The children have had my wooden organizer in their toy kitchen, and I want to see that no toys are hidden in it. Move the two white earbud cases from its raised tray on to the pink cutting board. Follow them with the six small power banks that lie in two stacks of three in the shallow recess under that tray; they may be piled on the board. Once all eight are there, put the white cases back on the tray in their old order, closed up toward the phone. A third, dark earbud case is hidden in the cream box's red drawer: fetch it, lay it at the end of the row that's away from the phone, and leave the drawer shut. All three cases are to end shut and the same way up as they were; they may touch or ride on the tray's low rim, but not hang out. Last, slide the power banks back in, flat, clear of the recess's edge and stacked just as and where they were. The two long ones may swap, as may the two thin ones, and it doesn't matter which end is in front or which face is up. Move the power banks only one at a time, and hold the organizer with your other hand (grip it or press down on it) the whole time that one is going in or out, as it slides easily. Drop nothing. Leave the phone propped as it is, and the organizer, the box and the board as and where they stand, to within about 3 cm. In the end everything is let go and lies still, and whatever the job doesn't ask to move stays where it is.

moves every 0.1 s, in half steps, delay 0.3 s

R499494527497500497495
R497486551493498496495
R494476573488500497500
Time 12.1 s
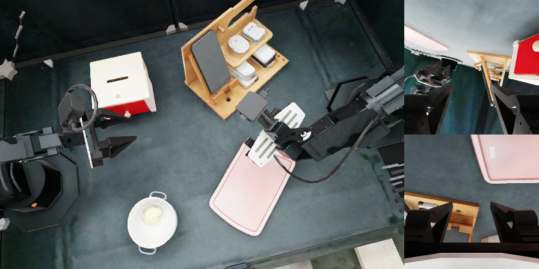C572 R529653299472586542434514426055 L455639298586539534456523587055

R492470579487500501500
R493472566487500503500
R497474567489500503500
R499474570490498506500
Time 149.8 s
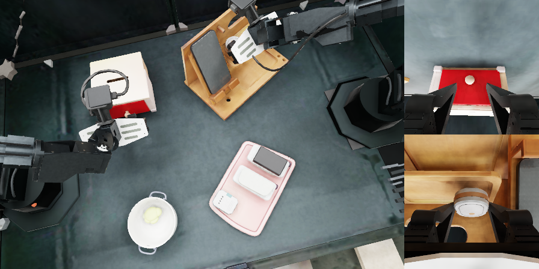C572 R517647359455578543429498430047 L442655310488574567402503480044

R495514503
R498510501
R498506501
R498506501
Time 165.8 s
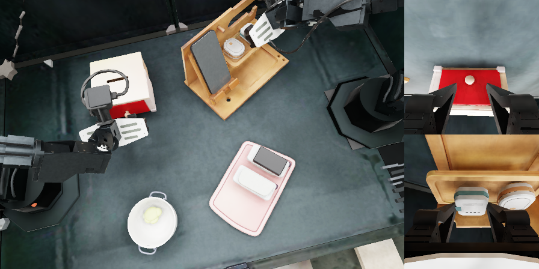C572 R528648371455578544429499430042 L442655310488574567402503480044

R500508502
R500506502
R500506502
R498504501
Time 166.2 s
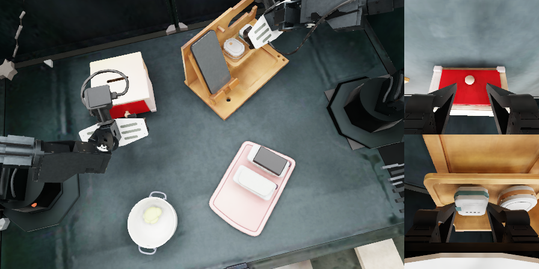C572 R527649371455578544429499429042 L442655310488574567402503480044

R498504501
R500504502
R500504500
hold
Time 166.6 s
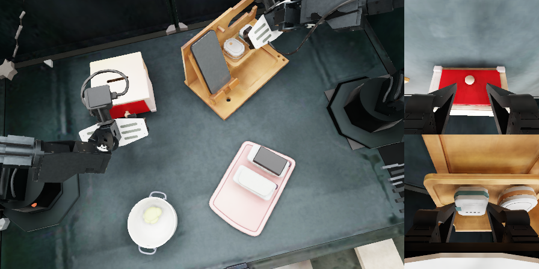C572 R527649371455578544429498429042 L442655310488574567402503480044

R500504502500500498514
R500504502500500498513
R500496502495500505510
R500488502489500510500
R499484504486500515500
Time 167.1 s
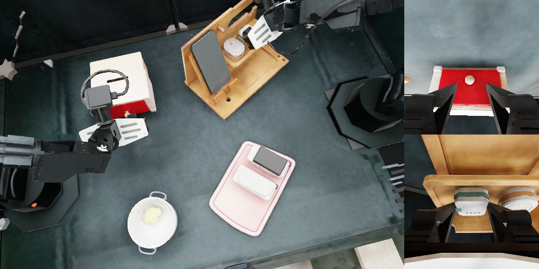C572 R527650371455578543429498430049 L442655310488574567402503480044

R497480503483500516500
R498478501483500518500
R497478503483502518500
R497480503483504518500
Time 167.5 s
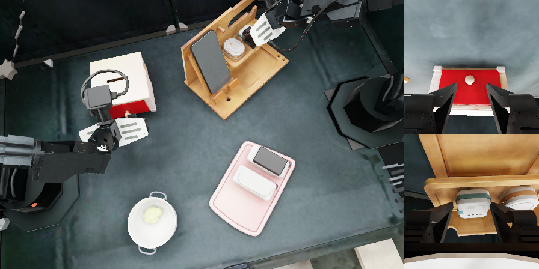C572 R528650371452580538430491429054 L442655310488574567402503480044

R498484501481504518500
R496484499484502514500
R493484496488502514500
R487484493494500509500
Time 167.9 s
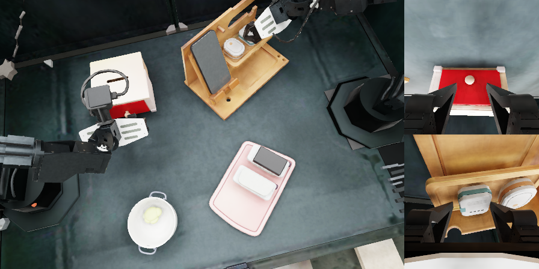C572 R528649371446579529431479431054 L442655310488574567402503480044

R484486490
R483486487
R477486484
R477486484503496503500
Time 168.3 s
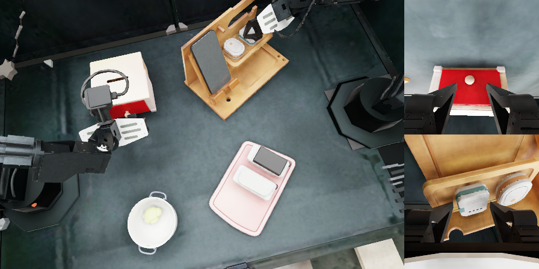C572 R528649371443578524431470434054 L442655310488574567402503480044

R478488488505496503500
R482488491
R480488491
R480490489
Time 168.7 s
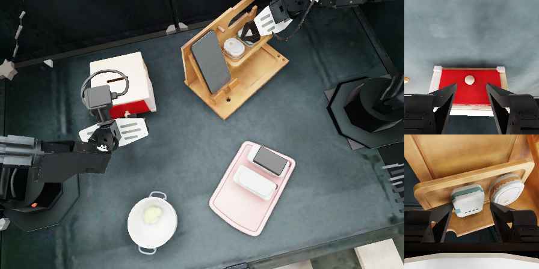C572 R526648369443578524431469435054 L442655310488574567402503480044

R480490489
R485490492
R489492495
R490492498
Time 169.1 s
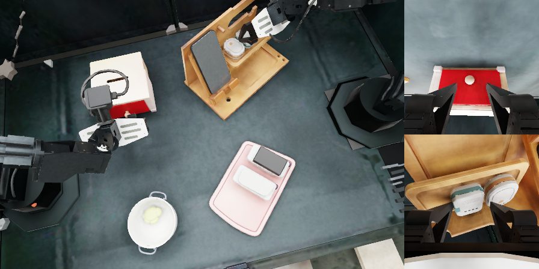C572 R524648367442578524431469434054 L442655310488574567402503480044

R490492498
R490492498
R490492498
R492492498
R494494499
R496496499
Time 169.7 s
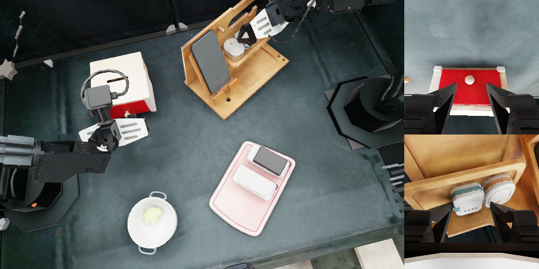C572 R523648367442578524432469434054 L442655310488574567402503480044

hold
hold
hold
R514496502498500500500
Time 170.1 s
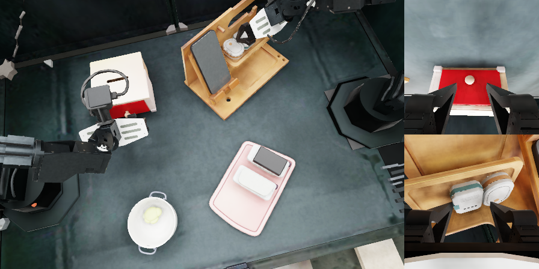C572 R523647367441577524432470433054 L442655310488574567402503480044

R528494503499502498500
R537478493
R542468480
R538466466503500497500
R528468456505498495500
R522488439512492485500
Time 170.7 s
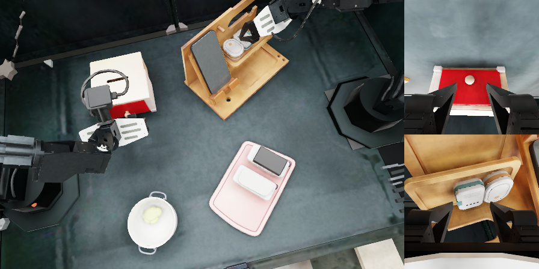C572 R525644366441577524432469433054 L442655310488574567402503480044

R520504437519490476500
R516514454516490479500
R515514465515492481500
R516514471513496483500
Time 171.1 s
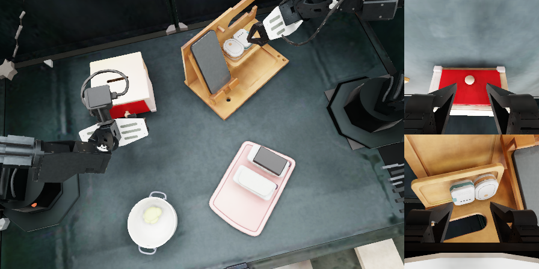C572 R529639358444578527431474432054 L442655310488574567402503480044

R514512469512496485500
R513512472510496486500
R513510481507498487500
R511508488504498491500
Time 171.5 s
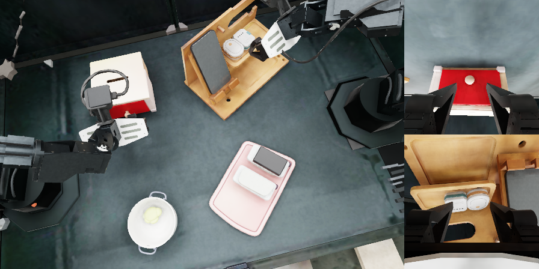C572 R530640351450581531432486428054 L442655310488574567402503480044

R510508492504498493500
R508508492504500493500
R509508490504500493500
R507508487506498491500
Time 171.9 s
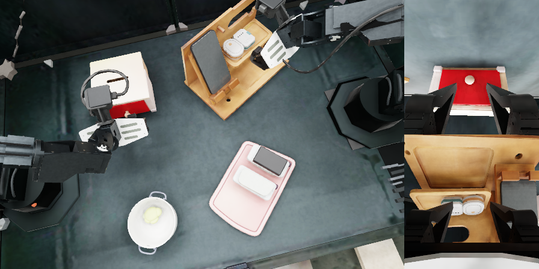C572 R531640347454582533433492426054 L442655310488574567402503480044

R507508489506500491500
R506508493504500493500
R504506499
R503504503
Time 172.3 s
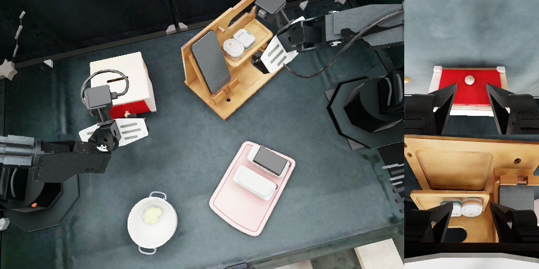C572 R531641345456583535433496425054 L442655310488574567402503480044

R503504503
R503504503
R501502502
hold
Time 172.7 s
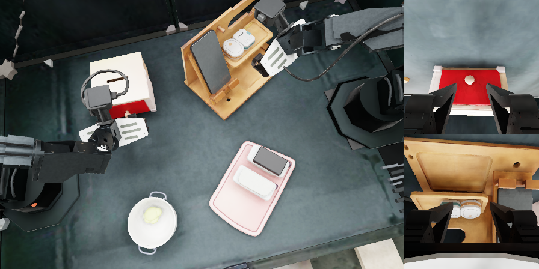C572 R532641344457583535434498425054 L442655310488574567402503480044

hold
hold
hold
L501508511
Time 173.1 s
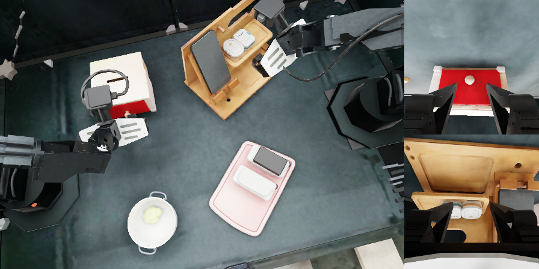C572 R532641344458584536433499425054 L442655310488574567402503480044

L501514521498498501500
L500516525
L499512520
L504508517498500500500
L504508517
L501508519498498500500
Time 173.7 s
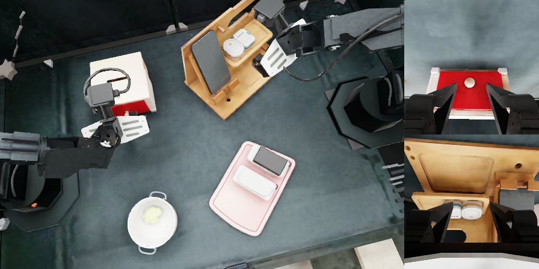C572 R532641344458584536433499425054 L442657312487574566402502479044

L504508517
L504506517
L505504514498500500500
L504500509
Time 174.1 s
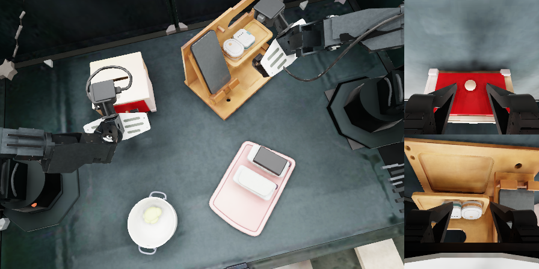C572 R532641344458584536433499425054 L442659315487575565402501478044

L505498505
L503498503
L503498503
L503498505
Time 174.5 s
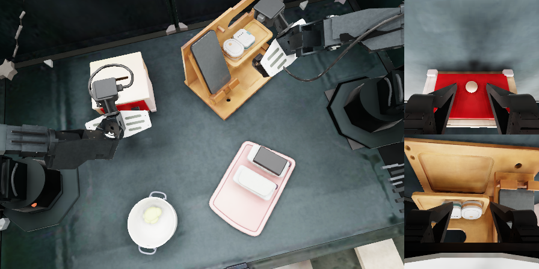C572 R532641344458584536433499425054 L442660316486575564402501478044

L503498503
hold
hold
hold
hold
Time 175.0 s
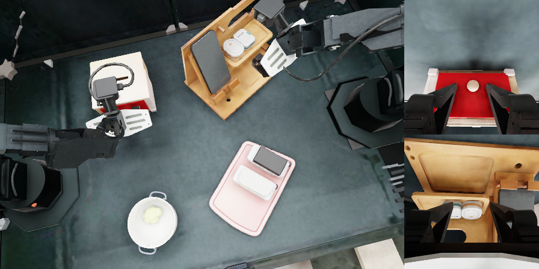C572 R532641344458584536433499425054 L442660317487575564402501478044

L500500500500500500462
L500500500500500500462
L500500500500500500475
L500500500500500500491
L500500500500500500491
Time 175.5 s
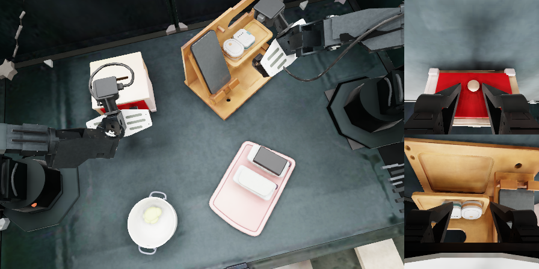C572 R532641344458584536433499425054 L442660317486575564402501478023

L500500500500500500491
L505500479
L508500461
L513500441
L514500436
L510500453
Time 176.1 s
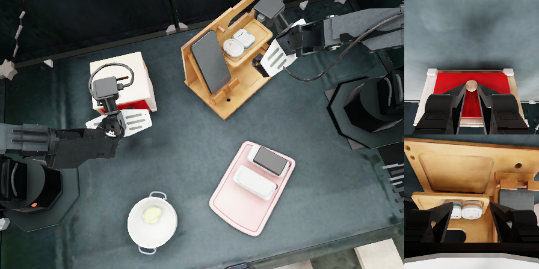C572 R532641344458584536433499425054 L443660316486576564402501478015

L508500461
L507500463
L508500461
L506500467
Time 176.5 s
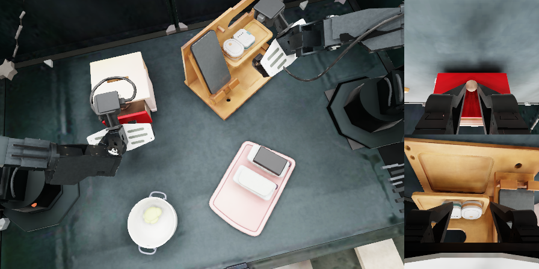C572 R532641344458584536433499425054 L445660307486576564402501478015

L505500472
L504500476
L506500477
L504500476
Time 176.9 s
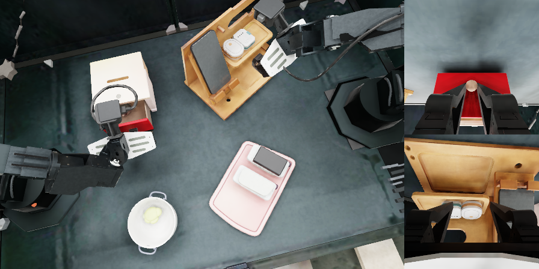C572 R532641344458584536433499425054 L446660302486576564402501478015

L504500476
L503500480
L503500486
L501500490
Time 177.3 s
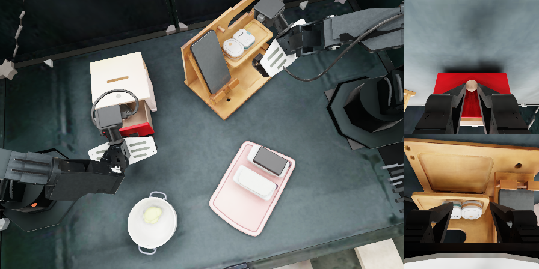C572 R532641344458584536433499425054 L446660299486576564402501478015

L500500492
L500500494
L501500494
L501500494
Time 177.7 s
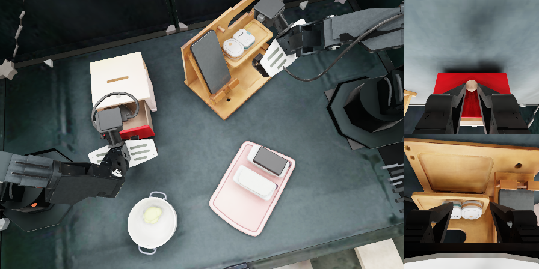C572 R532641344458584536433499425054 L447660298486576564402501478015

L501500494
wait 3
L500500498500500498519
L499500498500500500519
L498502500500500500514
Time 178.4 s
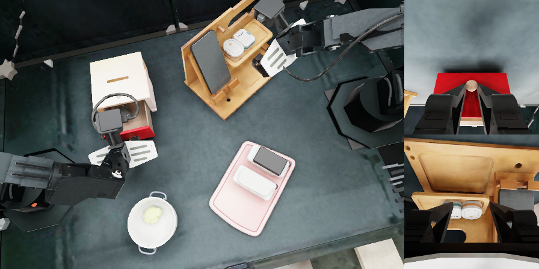C572 R532641344458584536433499425054 L447660297486576564402501478015

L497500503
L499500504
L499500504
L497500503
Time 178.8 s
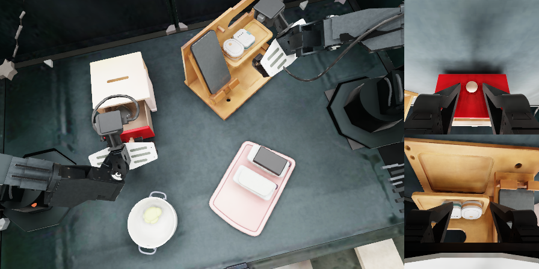C572 R532641344458584536433499425054 L447660296487576564402501478033

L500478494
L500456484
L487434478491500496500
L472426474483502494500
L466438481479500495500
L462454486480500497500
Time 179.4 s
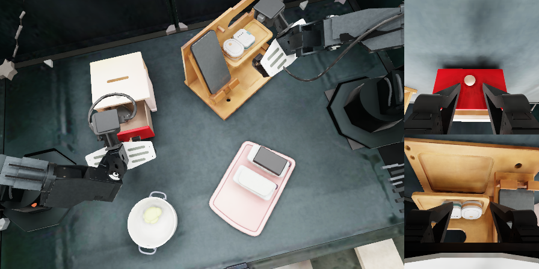C572 R532641344458584536433499425054 L446656295486576563403501477033

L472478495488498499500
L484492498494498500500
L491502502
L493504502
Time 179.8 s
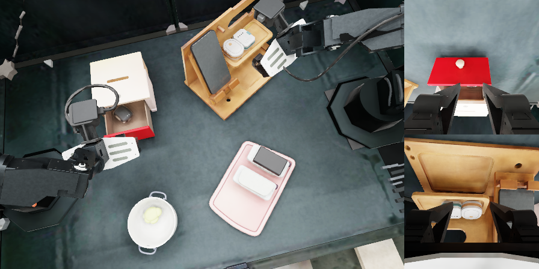C572 R532641344458584536433499425054 L442645292490583555402502478033

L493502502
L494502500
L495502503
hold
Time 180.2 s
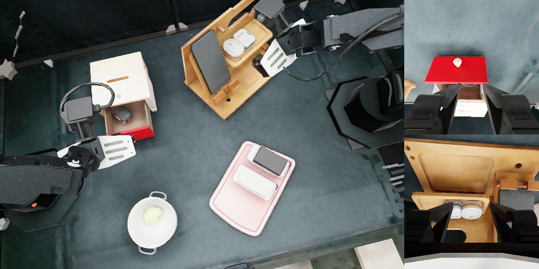C572 R532641344458584536433499425054 L441645291489584553403502478033

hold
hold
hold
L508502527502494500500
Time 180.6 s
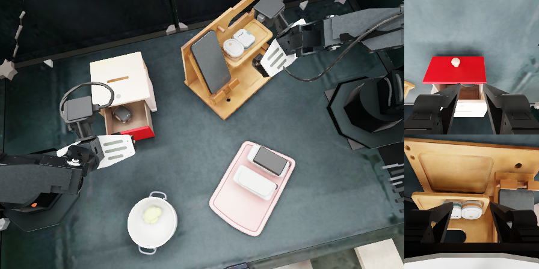C572 R532641344458584536433499425054 L440645292489584553403501478033

L515504553504486499500
L518508577506480500500
L520510582508478500500
L518510577508480500500
L506520557506488501500
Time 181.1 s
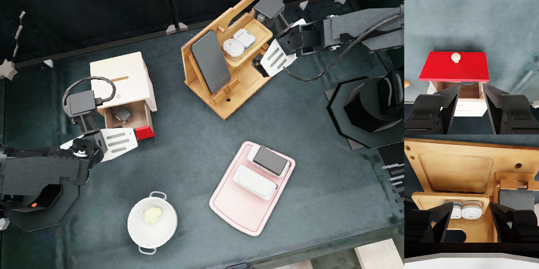C572 R532641344458584536433499425054 L440646297485583554404500472033

L497528543502494500500
L495528530
L492528523
L493526519
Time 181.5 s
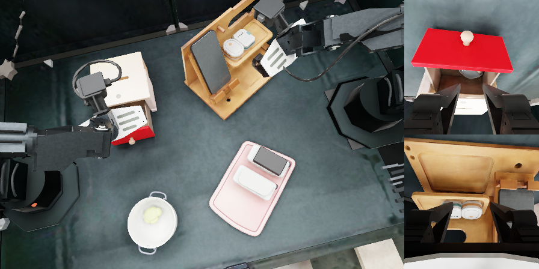C572 R532641344458584536433499425054 L441649309478581554407499463033

L494522515
L497518512
L497514512
L497514512
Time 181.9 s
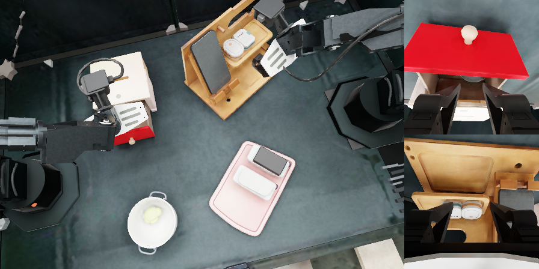C572 R532641344458584536433499425054 L440654313478581554407499463033

L497514512
L497514512
L496512509
L496508507
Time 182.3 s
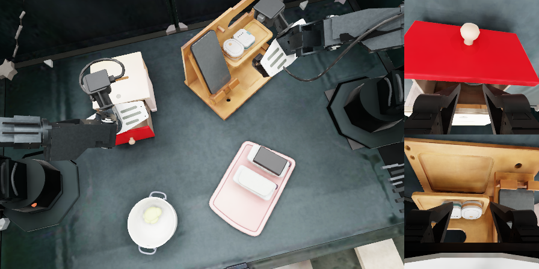C572 R532641344458584536433499425054 L439657315478581554407499463033

L499504504
hold
hold
hold
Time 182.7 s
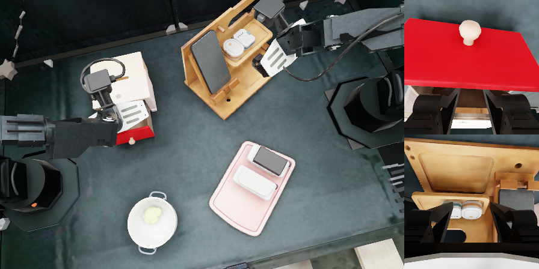C572 R532641344458584536433499425054 L439658316478581554407499463033

L501502502
L500506502
L500508502
L498510500
L498510500
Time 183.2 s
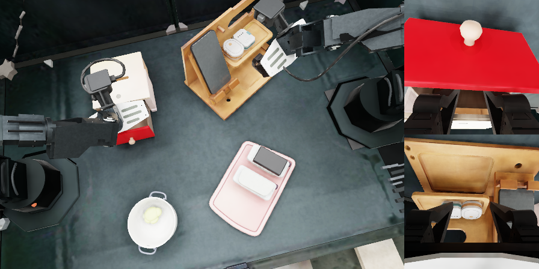C572 R532641344458584536433499425054 L439659316478581554407500463033

L498510500
L500510500
L500500500
L500500500
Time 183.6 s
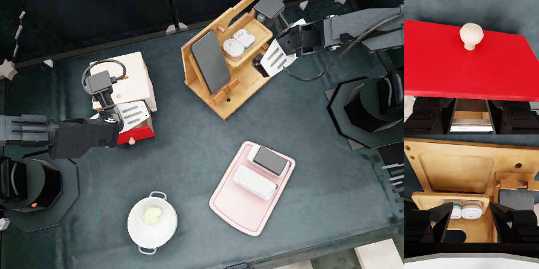C572 R532641344458584536433499425054 L439660316478581555407500462033

L500498500
L500496500
L500494500
L500496498
L502496499
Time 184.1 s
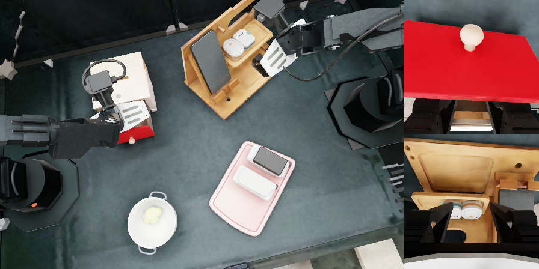C572 R532641344458584536433499425054 L439660317478580555407500463033

L502496500
L502496500
L502498500
L504502499500500498500
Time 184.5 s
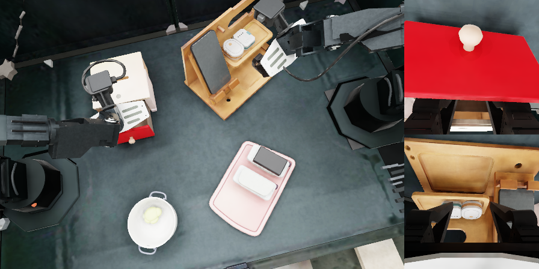C572 R532641344458584536433499425054 L439660317477581555407500462034

L506500500501506496500
L508498500499510496500
L511498499497522497500
L509502498496530499500
L508502500494534499500
